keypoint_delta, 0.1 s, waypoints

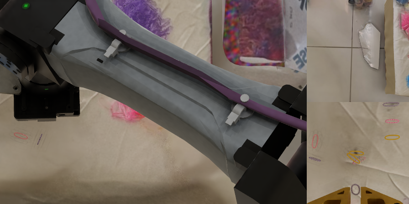R -26 733 204, -2 100 4, -5 -4 100, 5. L -353 483 211, -2 88 48, 100 2 0, 93. Camera 790, 13 96 25, 99 -13 0

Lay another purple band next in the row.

R499504522497500499518502485 L500500500
